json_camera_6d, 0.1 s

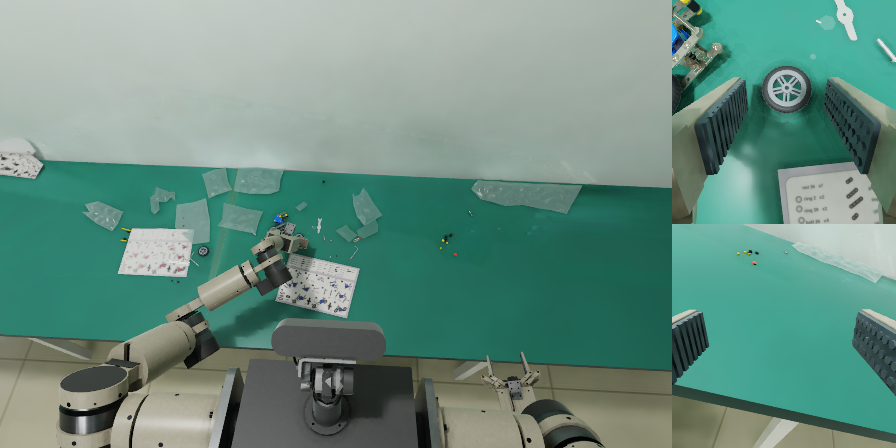R 448 350 1127, 6 -65 76, 96 -18 -23, 76. L -131 45 1384, 18 -4 98, 94 30 -16, 46. Camera 1274, 0 -48 -88
{"right": {"position": [0.448, 0.350, 1.127], "rotation": [-0.280, -0.738, -0.614, 0.958, -0.176, -0.226], "gripper": 0.076}, "left": {"position": [-0.131, 0.045, 1.384], "rotation": [0.288, -0.953, -0.096, 0.940, 0.301, -0.162], "gripper": 0.046}}

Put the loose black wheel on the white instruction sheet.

{"right": {"position": [0.448, 0.350, 1.127], "rotation": [-0.280, -0.738, -0.614, 0.958, -0.176, -0.226], "gripper": 0.076}, "left": {"position": [-0.123, 0.037, 1.399], "rotation": [0.268, -0.959, -0.092, 0.949, 0.279, -0.149], "gripper": 0.045}}
